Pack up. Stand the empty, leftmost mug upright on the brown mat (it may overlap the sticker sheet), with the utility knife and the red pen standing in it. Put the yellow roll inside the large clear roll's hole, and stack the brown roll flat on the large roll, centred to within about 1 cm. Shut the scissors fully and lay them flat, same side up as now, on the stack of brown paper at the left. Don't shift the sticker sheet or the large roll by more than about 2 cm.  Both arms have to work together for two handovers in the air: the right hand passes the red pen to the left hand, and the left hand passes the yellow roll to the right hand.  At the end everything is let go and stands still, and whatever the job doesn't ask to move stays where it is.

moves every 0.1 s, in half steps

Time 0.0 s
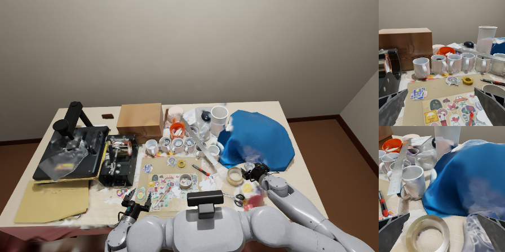C552 R573755383472557577594500534082e624690268 L429753346518525595598500481083e443706217

R469508495496488498460 L499508533493502501460
R440518489493474498460 L500518564486504502460
R406526484490456495460 L508518603481510506466
R391532482489448491477 L508524624474512507485
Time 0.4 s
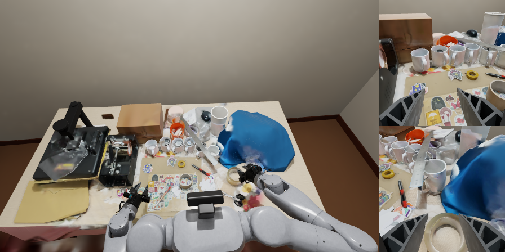C552 R559759380457562566584501554032e626688279 L428758360520539590598499479037e430714228

R381534482488442489490 L507520635471514509495
R379534481488438486500 L507520635468516512500
R382534481490436485500 L505520636468516512500
R382532481491436484500 L502518639467516513500
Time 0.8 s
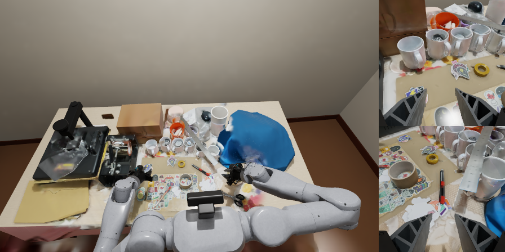C552 R535766376441571538555501584027e625681309 L429766386524563574595499470035e408723261

R387534480493436483500 L500520639468514515500
R385534478495436483500 L497516641469514516500
R388534479497438481500 L498518640471512515500
R387534477497436481500 L499516644472510514500e527456700
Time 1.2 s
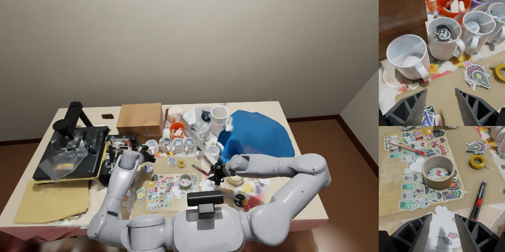C552 R516771372439578512519500598027e611675336 L429772408523579556593500462035e404722295

R388534479500436482500 L503510625478508511500e537448667
R387534480501438483500 L495504600485506510500
R384534477504438483500 L499502554491502505500
R382534478507436483500 L503498519
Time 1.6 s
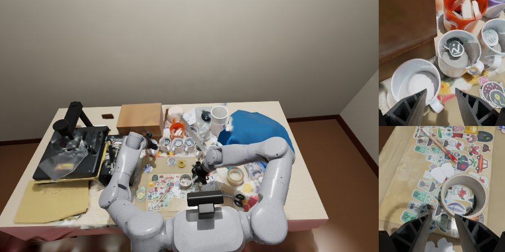C552 R492779368452587485470500595027e580675357 L429774428521587545591500458035e411714321

R380536475508436485500
R375536476508438485500
R376536474509442486500
R373534473512444489500
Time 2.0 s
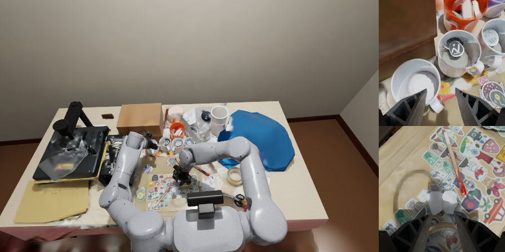C552 R469786365471592474433500574027e547680361 L429774428520587545591500458035e411714322

R393530475509454492500
R411526480506464495500 Le492488499
R451516487503480497500 Le492488499
R479506492 L493498501
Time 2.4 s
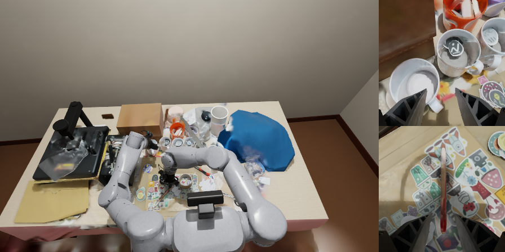C552 R455789361479594472419500559027e528687355 L429774428520587545591500458035e410713322

hold
hold
hold
hold
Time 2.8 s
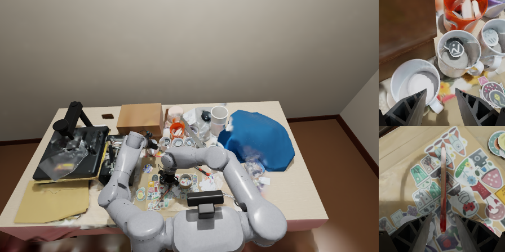C552 R455789362480594472419500558027e527687355 L429774428520587545591500458035e410712322

hold
hold
hold
hold
R499518496 L501520507
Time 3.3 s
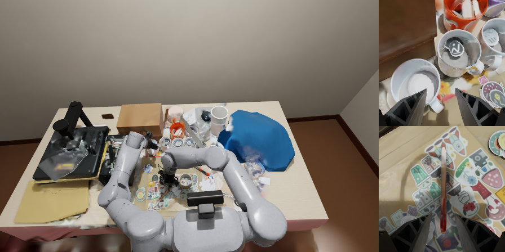C552 R455789362480594472419500558027e527687355 L429774428520587545591500458035e410712322

R495534491 L502538514
R490546485 L512552519
R488548484 L517556525
R490540485 L517546522
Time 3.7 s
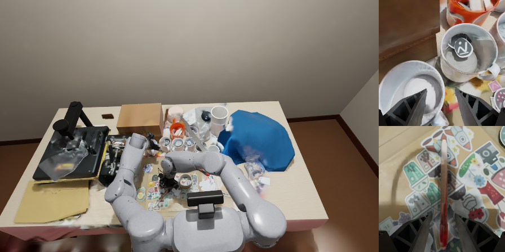C552 R454798360480594472419500558027e525693353 L429783432520587546591501459035e415714326

R492530488 L513532515
R495516494500500500473e503526495 L508514509500502500465
R497506497500500500473e510520499 L507506502500502500465
R496500495498502501488 L504502502500500500480
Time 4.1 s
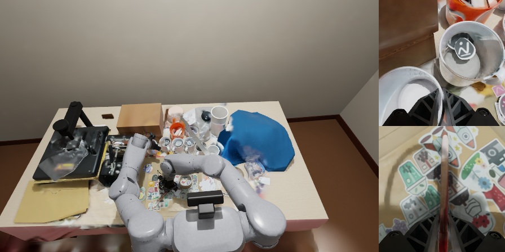C552 R453801358480594472418500558010e524698351 L431787434520587545591501458005e419714329

R499500498500500500491 L503502500499500498495
R499500498500500500491 L504502499499500498495
R499500498500500500491 L504502499500500500495
L504502499
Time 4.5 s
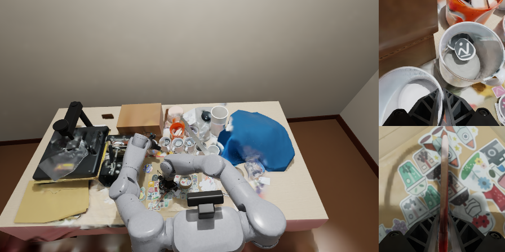C552 R453801358480594472418500558010e524698351 L431787435520587545591501458005e419714329

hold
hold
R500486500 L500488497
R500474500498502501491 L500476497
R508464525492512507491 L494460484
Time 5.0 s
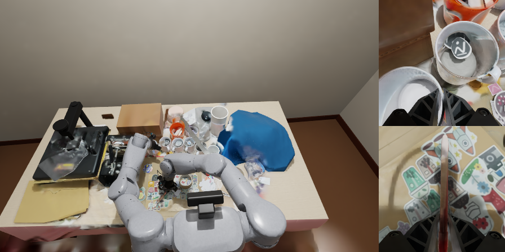C552 R452798358479593470419500559010e527697353 L432785433521587544591500458005e417714327

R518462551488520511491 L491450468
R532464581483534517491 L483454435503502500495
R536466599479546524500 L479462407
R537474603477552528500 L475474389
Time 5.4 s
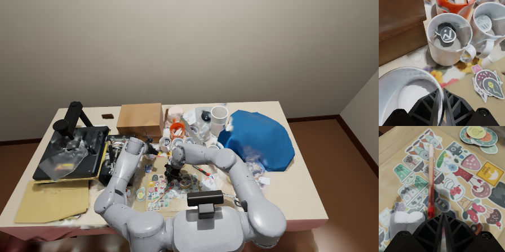C552 R457791372458584466436499577000e537697357 L430778418522587544590499457005e406715314

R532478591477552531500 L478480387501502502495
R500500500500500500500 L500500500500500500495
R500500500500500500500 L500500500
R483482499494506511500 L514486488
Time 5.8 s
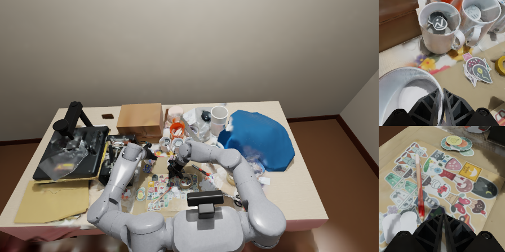C552 R457789377447578466446500584000e543699358 L430777410522587544590498457005e402715306

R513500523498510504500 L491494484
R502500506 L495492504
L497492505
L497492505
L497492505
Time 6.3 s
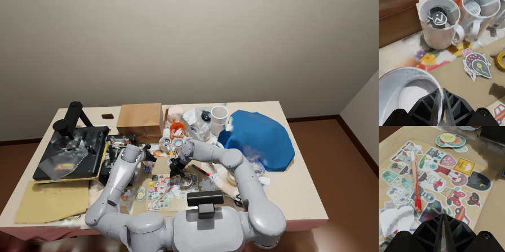C552 R458789378446577467448500585000e545700358 L429777408522587544590499457005e401715304

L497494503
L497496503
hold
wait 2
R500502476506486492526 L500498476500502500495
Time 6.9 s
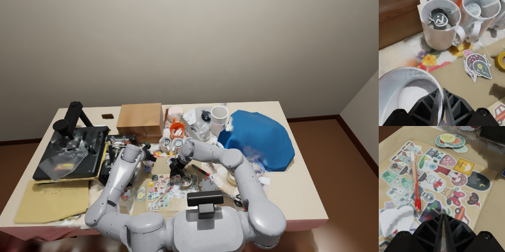C552 R459789378447578467447500585004e544699358 L429776408522587544590499457005e400714302

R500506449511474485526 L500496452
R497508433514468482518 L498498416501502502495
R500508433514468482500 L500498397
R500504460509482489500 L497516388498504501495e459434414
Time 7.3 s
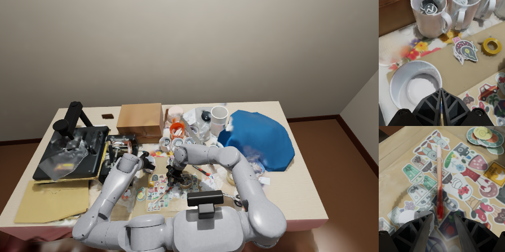C552 R458791367462586465432500573026e541695358 L429774393523586547590500456000e395709289

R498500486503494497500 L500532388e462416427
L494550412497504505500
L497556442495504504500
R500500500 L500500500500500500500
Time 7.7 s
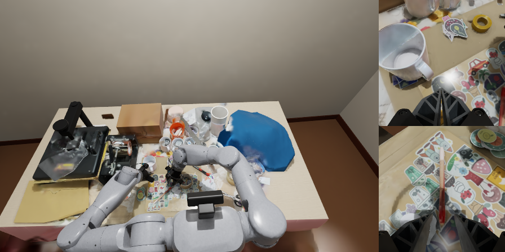C552 R458790366463586465431499572026e540694358 L429781380522586546589501454000e391700280

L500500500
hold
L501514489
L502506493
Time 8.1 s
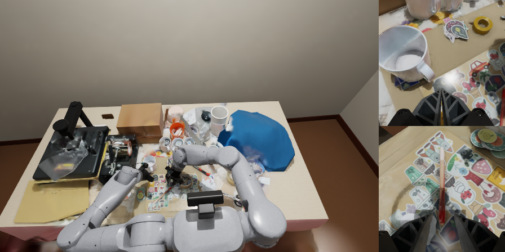C552 R458790366463586465431499572026e540694358 L429780381523585547589501455000e391701281

L502506493
R496516493 L505494514491494502534
R491530484499496498500 L508480536486488505534
R483544475 L520472571484480506524
R479548473 L521478585480476507505
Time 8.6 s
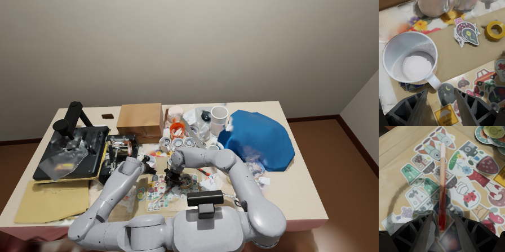C552 R456796363465587465429500571026e536698356 L430778388514591539594500466033e394707291

R485540476 L523498575483484505500
R487530482 L503518561485484508500e519470600
R492518491500500500474 L503534543492494507500
R496508493500500500474 L506548524
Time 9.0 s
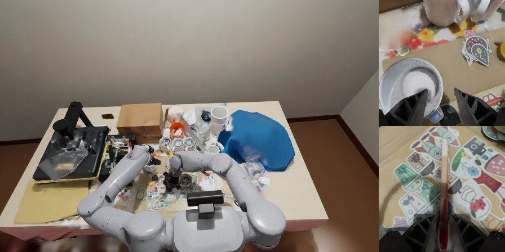C552 R454801361465587464429500571011e533702354 L432782400508594533597500474033e397703308

R497502497501500502488 L506546510
R499502498500500500491 L505536503e506494519
R500502497500500500491 L504524499499500498467e501484513
R500502497500500500491 L500510497498500501467
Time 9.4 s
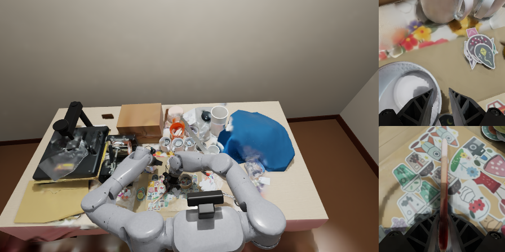C552 R454801361465587465429500571010e533702354 L433787401509594533597500474019e399703311

R500502497 L497504497498500501481
R500502497 L500506494498502501495
L502508493497502500495
L502506493497500500495
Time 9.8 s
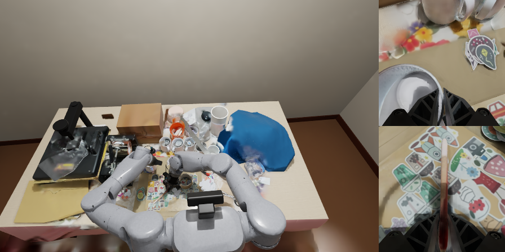C552 R454801361465587465429500571010e533702354 L432787402509594533597500474005e399703312

L500506494
L500506494
L502506496
L502504496
R500486497498502501491 L500488494
R500468497 L500472494
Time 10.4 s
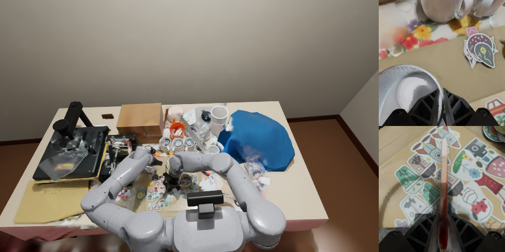C552 R454800360465586464430501571010e536701355 L433786400509595531596500474005e398702310

R517432504489516512491 L496454474
R535406512483528523491 L491438460
R576412535480538528491 L485458431e462450435
R595424544478542533491 L482484410e464450423
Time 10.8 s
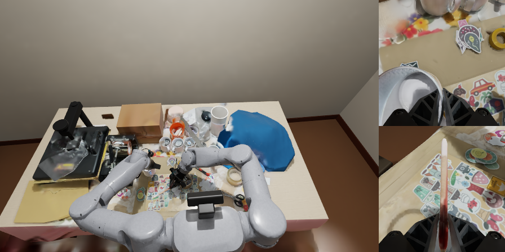C552 R462784361444574463445500583010e557695360 L432779388509594532596499474004e393696302

R595452568479546537491 L481522415
R582470588483546539491 L487544437
R541480589485542534491 L495546464
R501478592488540532491 L495536488
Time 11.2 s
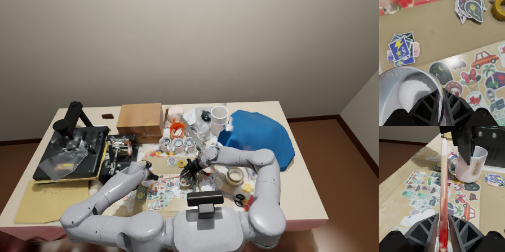C552 R474778375420554474469500595010e578699356 L430786377509595531596500474004e390693294

R455466588492542539491 L498516504503500500522
R432460583493546543491 L500506503502500499522
R429464562496538538491 L500504500500500500515
R436470548498530531491 L498500504
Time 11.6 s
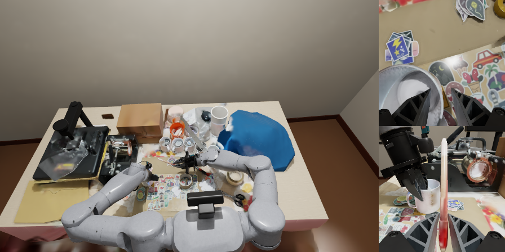C552 R463770392404528499499500600010e575709353 L430788377509594532596500474025e391694294

R464482526499516517491 L498498504
R488494505 L498496504
R500496506 L497480497
R500494506 L496462493
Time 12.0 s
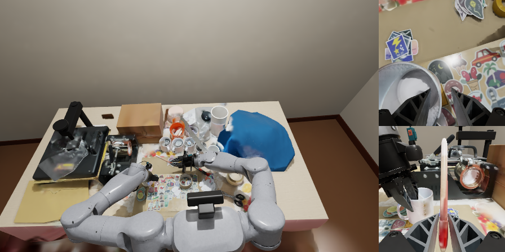C552 R458769394402521505505501600010e572712353 L430787376509595531596500473025e390692292

R500494506 L498434494512496484511
R500494506 L500414497526494469511
R500496506 L498418504534490460506
R501498504 L508430512536488450500
